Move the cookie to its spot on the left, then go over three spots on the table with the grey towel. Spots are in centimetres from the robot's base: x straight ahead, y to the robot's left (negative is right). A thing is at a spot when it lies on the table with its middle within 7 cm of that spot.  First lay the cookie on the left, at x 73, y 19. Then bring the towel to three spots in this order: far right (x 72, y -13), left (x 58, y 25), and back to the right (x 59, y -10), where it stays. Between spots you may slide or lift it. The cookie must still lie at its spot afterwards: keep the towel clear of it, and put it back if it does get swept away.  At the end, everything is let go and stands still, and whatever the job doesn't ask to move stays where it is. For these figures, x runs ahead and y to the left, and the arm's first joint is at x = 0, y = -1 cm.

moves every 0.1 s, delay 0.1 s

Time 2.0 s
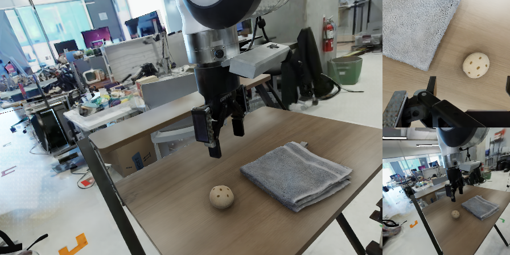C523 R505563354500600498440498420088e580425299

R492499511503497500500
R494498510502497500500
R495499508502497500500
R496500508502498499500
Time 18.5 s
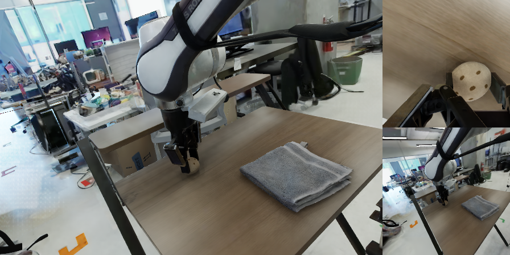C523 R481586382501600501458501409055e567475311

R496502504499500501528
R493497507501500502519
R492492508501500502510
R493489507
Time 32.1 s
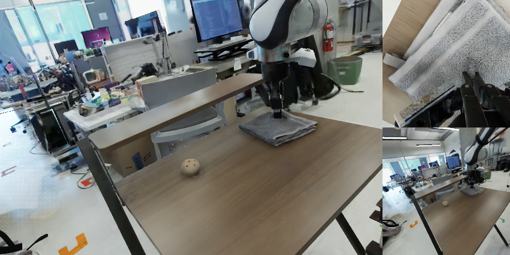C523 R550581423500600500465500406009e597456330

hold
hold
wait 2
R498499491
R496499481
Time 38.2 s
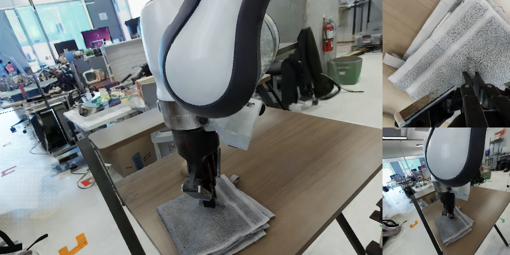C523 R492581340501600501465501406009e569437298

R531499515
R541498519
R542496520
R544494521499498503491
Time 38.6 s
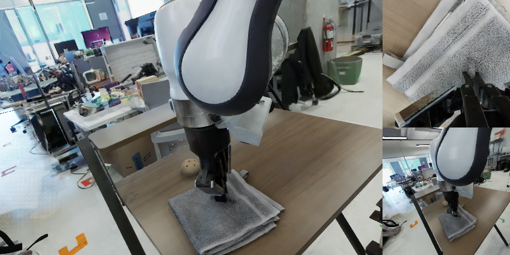C523 R499582344503600501464502407009e571437300

R544492520499498503491
R545492520499498503491
R545492520500498503491
R544492520500498503491
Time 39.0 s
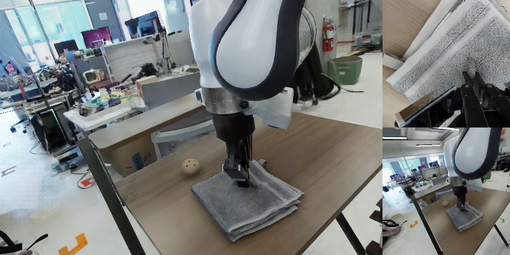C523 R510582352503600500463501407009e575434304

R544493520500497503491
R531493513500497503491
R531493514500497503491
R532493516500497503491
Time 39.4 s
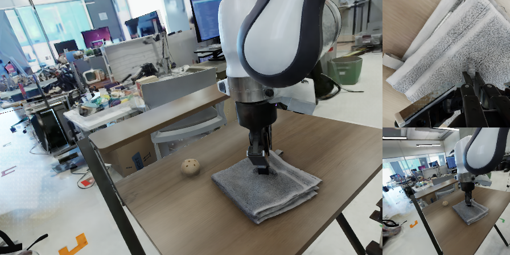C523 R523582359503600500463501407009e581432308

R536493520500497503491
R528493515501498503491
R529493517501498503491
R531493519501498503491
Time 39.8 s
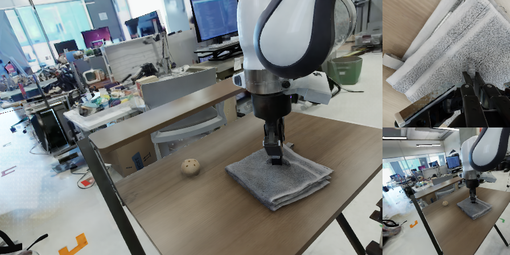C523 R533582366503600499463501407009e586431311

R535493523501497503491
R528494517501497503491
R529494519501497503491
R530494521501497503491
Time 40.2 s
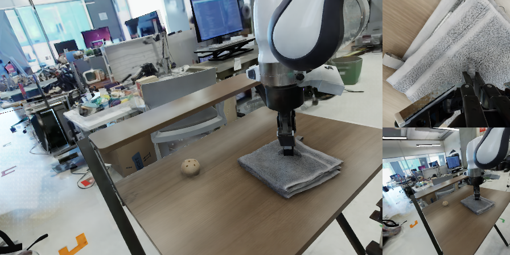C523 R542582373503600499463501407009e590431314

R533494525501498503491
R534494528501498503491
R532494528501498503491
R526494526501497503491
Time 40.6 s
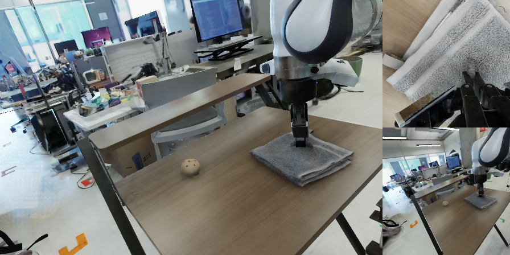C523 R552582380503600499463500407009e595431317

R518495521501497503491
R512496517500497503491
R509497514500498503491
R506498512500498502491
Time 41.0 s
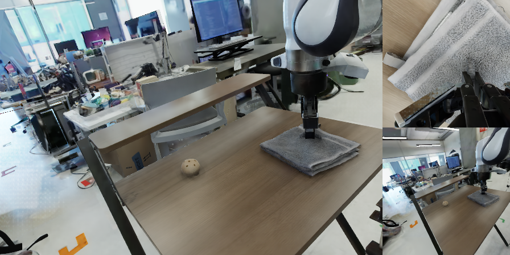C523 R559581386502600500463501407009e599431319

R505498510499498502491
R504499509499498502491
R505500509499498502491
R505501510499498502491
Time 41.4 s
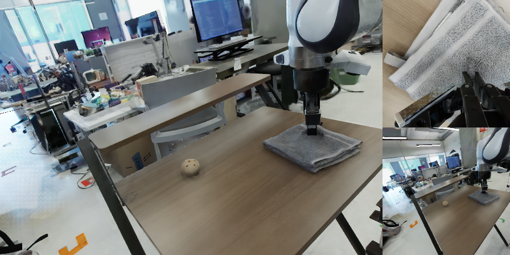C523 R561580389502600501463501407009e600431319

R505501510499498502491
R503501508499497502491
R500502506499497503491
R498502504499498503491
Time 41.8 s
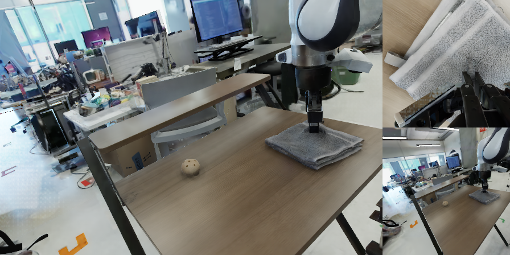C523 R563580391502600501463501407009e601431320

R497502503499498503491
R496502502499498503491
R496501502499498503491
R497501502
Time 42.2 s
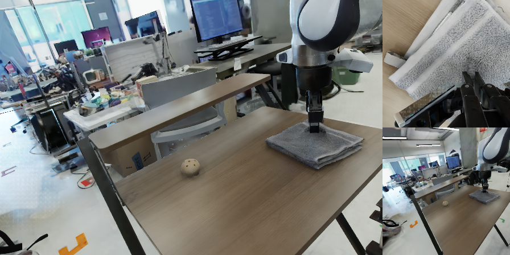C523 R563580391502600500464501407009e602431320

R498501502
R498501501
R498500500
R498500499
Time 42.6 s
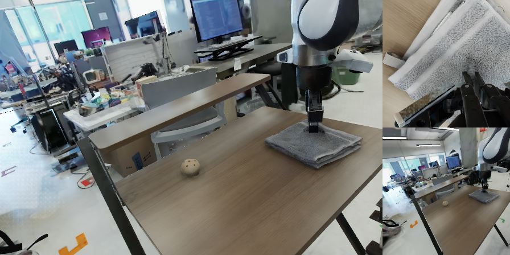C523 R563581392500600500465500406009e603432321

R498500499
hold
hold
hold
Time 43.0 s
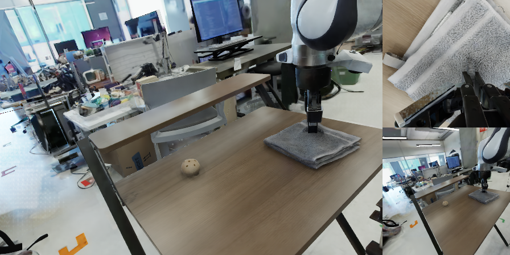C523 R563581392499600500465499406009e603432321

hold
R500500499501500499526
R500500499501500499526
R500500499501500499525
R501500500501500499516
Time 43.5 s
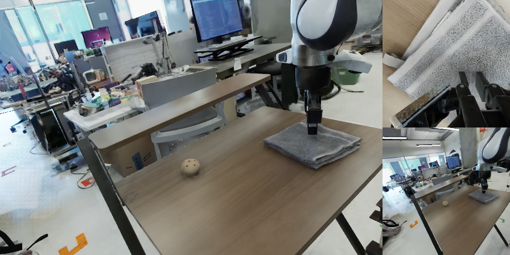C523 R562581392499600499465499406023e603432321

R502500500500500499507
R503500501
R503500501
R502500501
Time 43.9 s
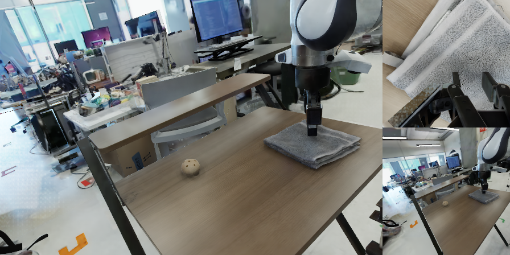C523 R562581392500600500465499406035e603432321

R501499500
hold
hold
hold
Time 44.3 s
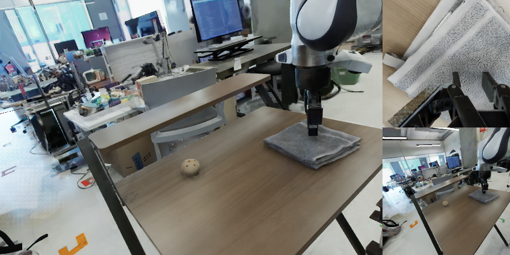C523 R562581392500600500465500406035e602432321

R501488500500501500540
R501477500500501500540
R501459500500501500540
R501442498500501500540
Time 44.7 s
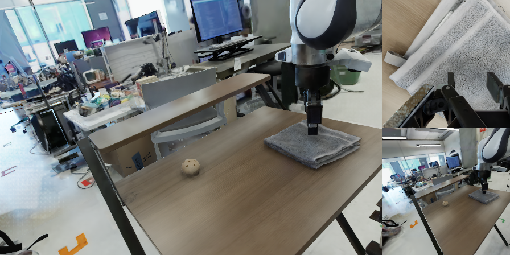C523 R562579392500600500466500406051e603431320

R501442496500501500533
R501448492499501501524
R501466487499501501515
R502482486498500501506
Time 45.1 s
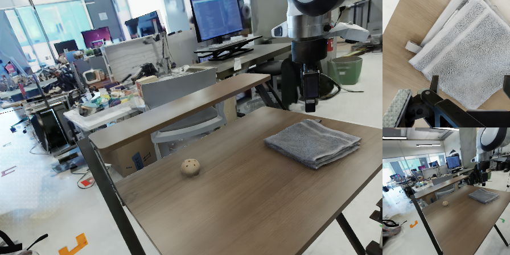C523 R562564395501600501465502406085e605424316

R502493486
R502497487
R501497489
R500496490
